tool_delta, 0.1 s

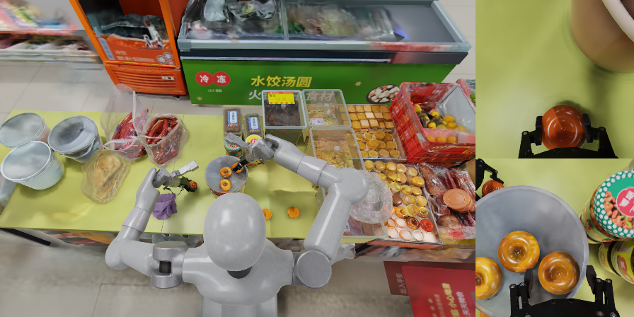R -6 1063 623, -42 87 26, 54 0 84, 70. L -264 1245 593, 41 87 28, 57 -1 -82, 52. Camera 1284, -1 85 52, 100 1 0

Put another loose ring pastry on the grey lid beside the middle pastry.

R497502494499502501501 L500500500500500500460
